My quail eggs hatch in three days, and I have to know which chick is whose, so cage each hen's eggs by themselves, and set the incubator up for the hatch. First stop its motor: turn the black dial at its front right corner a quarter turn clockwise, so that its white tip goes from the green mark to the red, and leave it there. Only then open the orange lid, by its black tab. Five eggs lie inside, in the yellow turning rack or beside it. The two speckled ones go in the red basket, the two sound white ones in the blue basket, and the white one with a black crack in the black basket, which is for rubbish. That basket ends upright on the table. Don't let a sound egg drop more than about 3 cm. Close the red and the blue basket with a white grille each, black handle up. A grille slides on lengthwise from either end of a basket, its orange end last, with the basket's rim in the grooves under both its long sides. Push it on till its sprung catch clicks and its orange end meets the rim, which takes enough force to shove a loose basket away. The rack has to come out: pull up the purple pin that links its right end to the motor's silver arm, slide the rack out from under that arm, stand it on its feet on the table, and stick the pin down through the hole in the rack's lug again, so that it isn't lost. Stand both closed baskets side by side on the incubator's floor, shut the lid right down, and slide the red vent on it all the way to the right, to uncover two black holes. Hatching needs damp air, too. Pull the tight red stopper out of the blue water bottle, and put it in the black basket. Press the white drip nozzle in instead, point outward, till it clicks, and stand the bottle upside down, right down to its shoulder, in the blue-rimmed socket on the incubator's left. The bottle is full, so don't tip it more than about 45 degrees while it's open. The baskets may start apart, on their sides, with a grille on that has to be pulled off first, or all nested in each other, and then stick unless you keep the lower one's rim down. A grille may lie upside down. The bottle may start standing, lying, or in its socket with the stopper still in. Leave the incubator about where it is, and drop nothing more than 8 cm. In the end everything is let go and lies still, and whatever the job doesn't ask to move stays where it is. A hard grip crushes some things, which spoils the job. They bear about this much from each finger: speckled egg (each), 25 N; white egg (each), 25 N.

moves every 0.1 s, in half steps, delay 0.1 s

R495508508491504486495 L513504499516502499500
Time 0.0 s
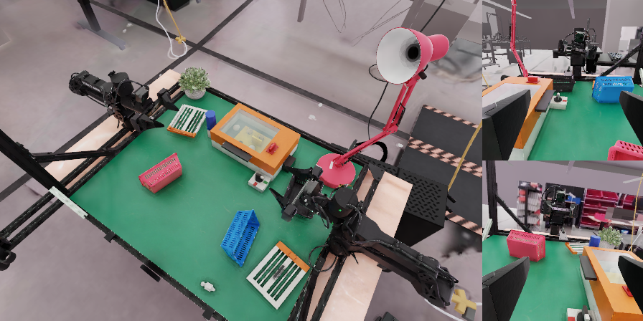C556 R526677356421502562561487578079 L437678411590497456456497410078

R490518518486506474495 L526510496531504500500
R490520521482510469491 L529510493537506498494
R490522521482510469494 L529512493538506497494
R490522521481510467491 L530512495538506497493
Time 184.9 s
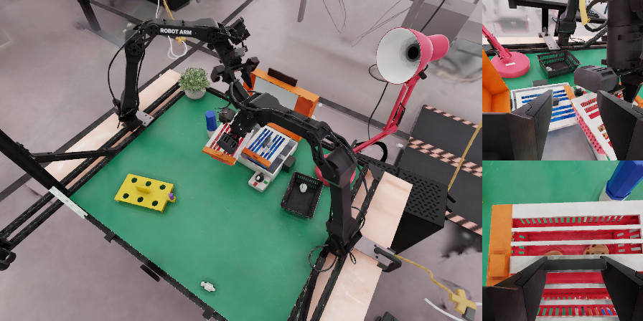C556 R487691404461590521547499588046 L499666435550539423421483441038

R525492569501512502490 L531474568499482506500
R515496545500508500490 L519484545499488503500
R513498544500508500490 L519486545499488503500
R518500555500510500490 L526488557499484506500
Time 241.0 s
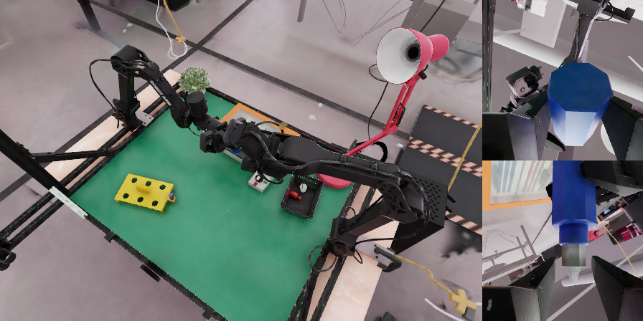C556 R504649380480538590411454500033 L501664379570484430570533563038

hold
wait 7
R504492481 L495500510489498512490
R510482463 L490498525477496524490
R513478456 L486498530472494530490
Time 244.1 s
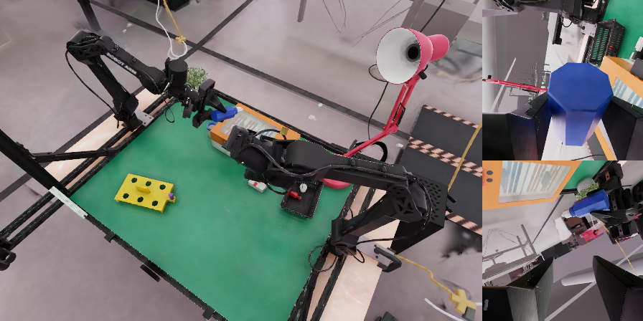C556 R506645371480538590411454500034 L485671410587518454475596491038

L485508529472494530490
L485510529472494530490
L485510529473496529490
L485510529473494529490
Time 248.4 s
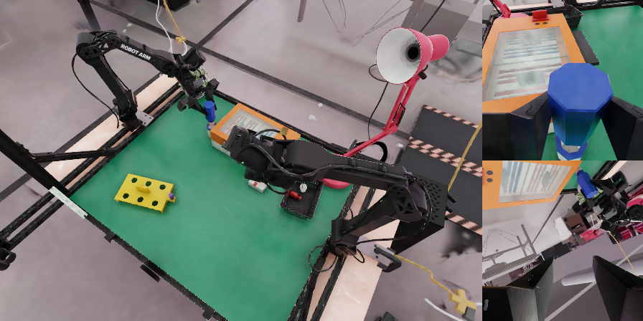C556 R506645371480538590411454500034 L467695434564547440431501428038

L500520500
L500518500
L500510500
L500508500
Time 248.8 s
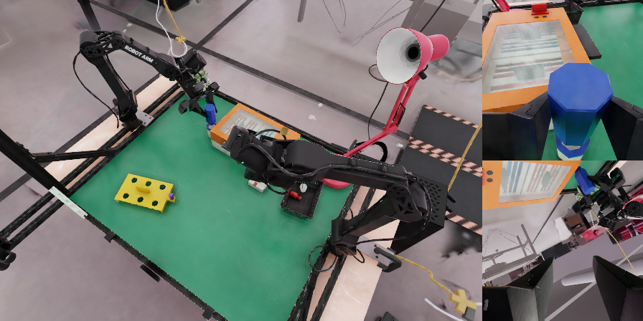C556 R506645371480538590411454500034 L468698434564547440431501428038

L498510501
L498512501
L501512502
L500512500
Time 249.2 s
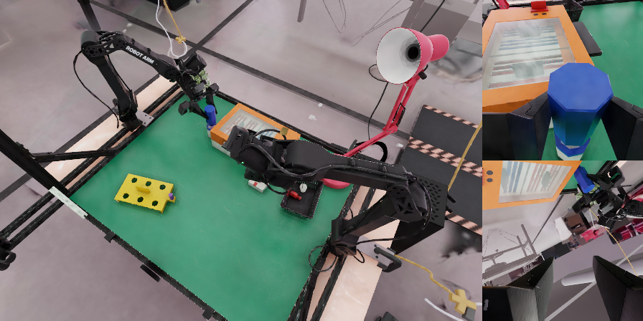C556 R506645371480538590411454500034 L467700434564547439431501428038

L500508500
hold
hold
hold
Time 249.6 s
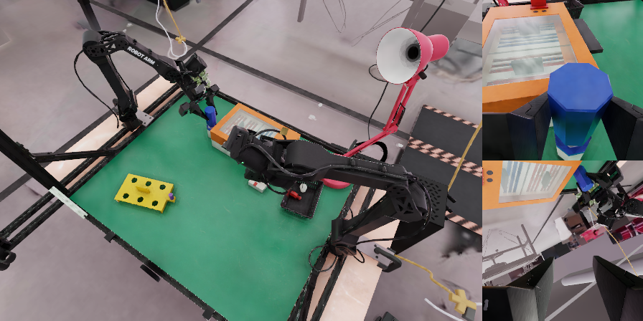C556 R506645371480538590411454500034 L468701434564547439431501427038

hold
L498506501
L498512501
L498512501500484500490
L499510503500470500490
L499512503498466501490
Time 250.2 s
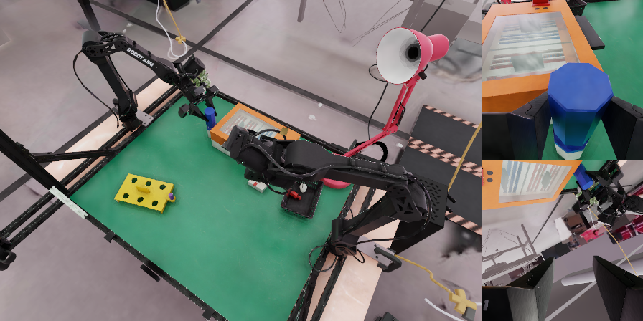C556 R506645371480538590411454500034 L467703434566547441433502426038

L502512503498472501490
L499510503500484500490
L501508502500492500490
L503510501
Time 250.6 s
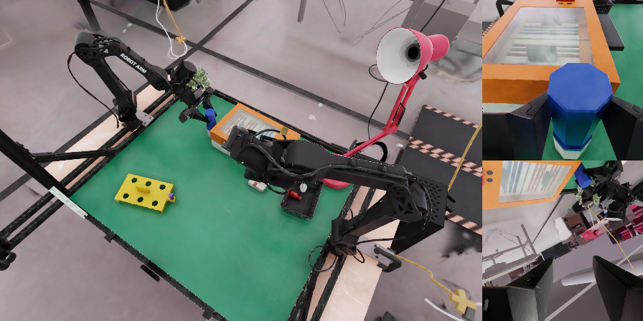C556 R506645371480538590411454500034 L468705435576547455449500414038

L503512501
L503510501
L503508501
hold
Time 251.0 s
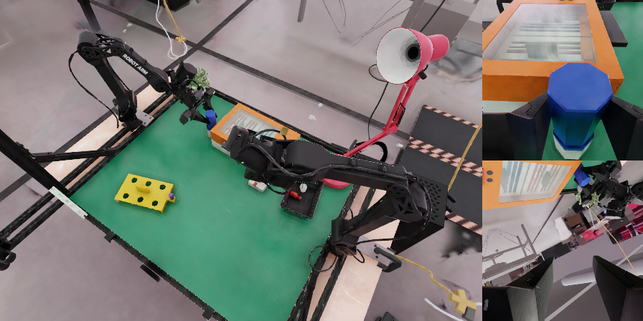C556 R506645371480538590411454500034 L468707435576547456449501414038

hold
hold
hold
L498502501501500502519
L498500501500500500519
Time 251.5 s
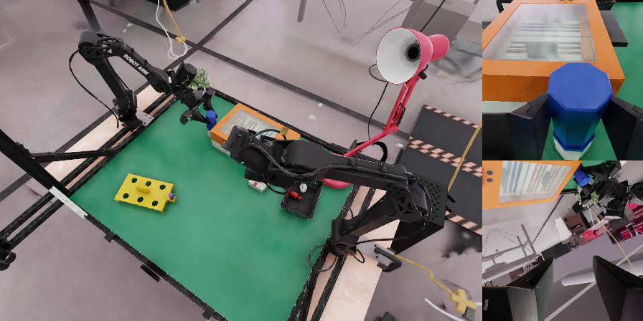C556 R506645371480538590411454500034 L468707434576547456449501414038

L501498502500500500517
hold
hold
hold
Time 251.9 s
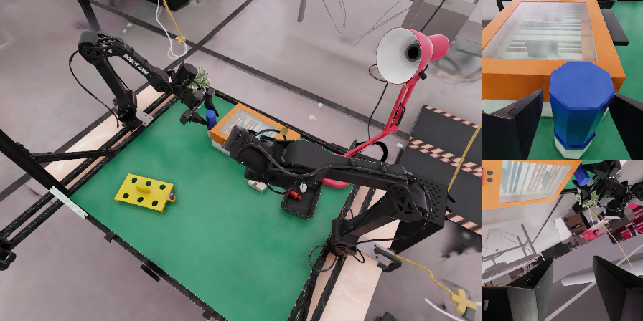C556 R506645371480538590411454500034 L468707435576547456450501414055

hold
L485492507
L475486516
L473486517
L482492509
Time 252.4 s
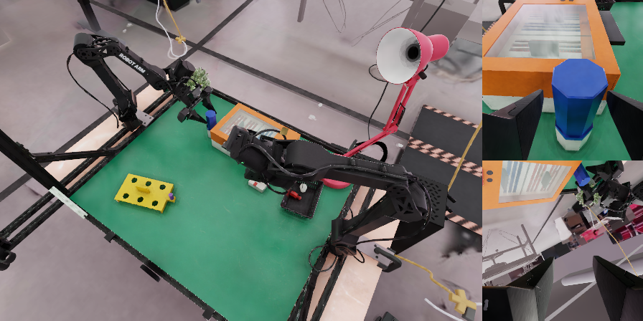C556 R506645371480538590411454500034 L466705436577547456450501414055

L487492506
L485494507
L486492509
L488494508
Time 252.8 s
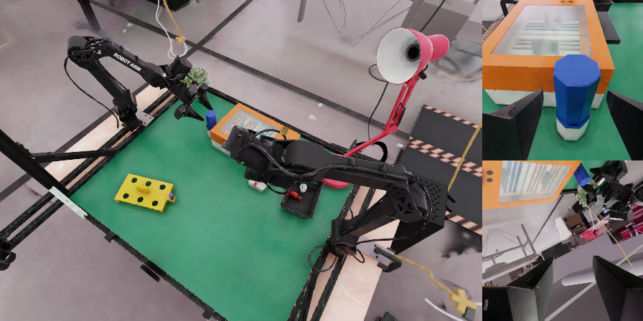C556 R506645371480538590411454500034 L462703439577547456450501414055

L492496505
L493496504
L492496505
L492496505
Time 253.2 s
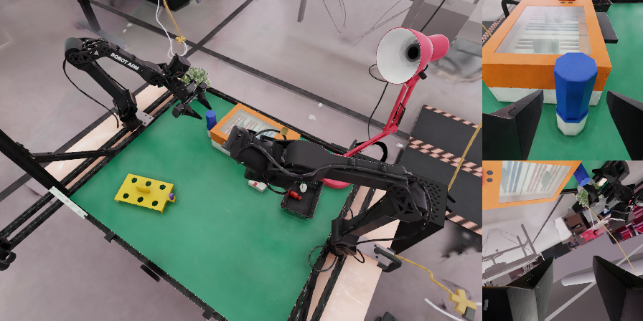C556 R506645371480538590411454500034 L461702439576547456450501414055

L493496504
hold
hold
hold
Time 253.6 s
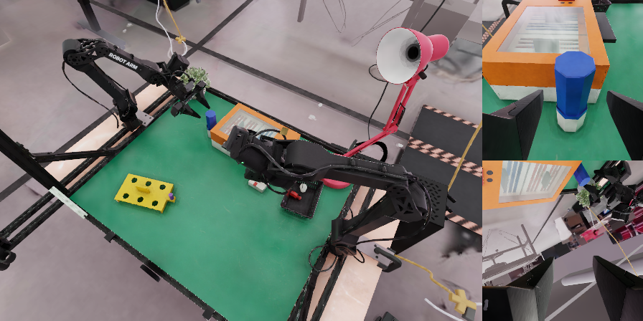C556 R506645371480538590411454500034 L460702440576547456450501414055

hold
hold
hold
hold
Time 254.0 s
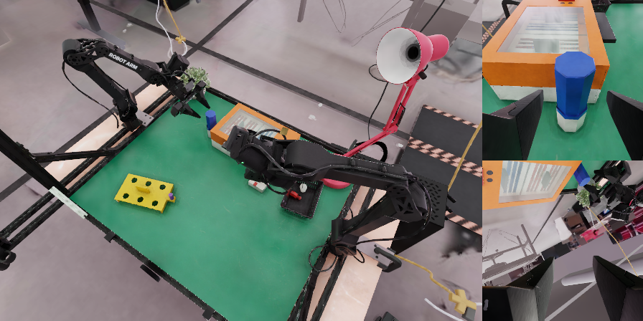C556 R506645371480538590411454500034 L460702440576547456450501414055

hold
hold
hold
hold
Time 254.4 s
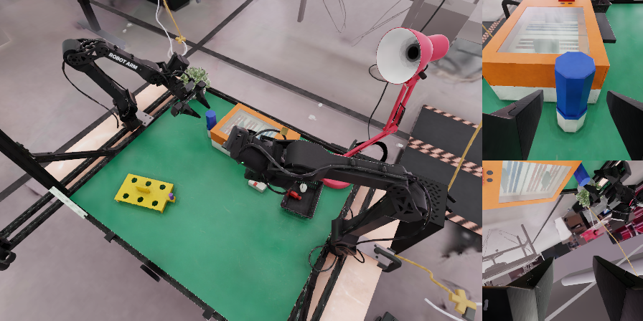C556 R506645371480538590411454500034 L460702440576547456449501414055

hold
hold
hold
hold
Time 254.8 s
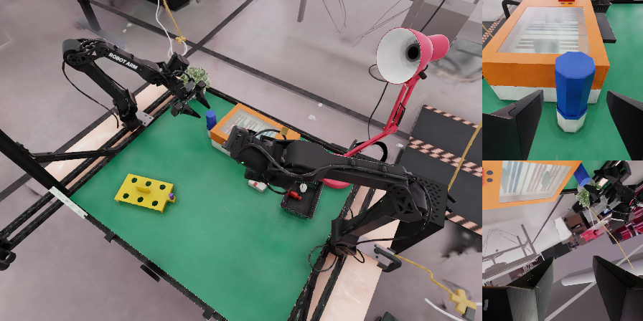C556 R506645371480538590411454500034 L460702440576547456450501414055

done
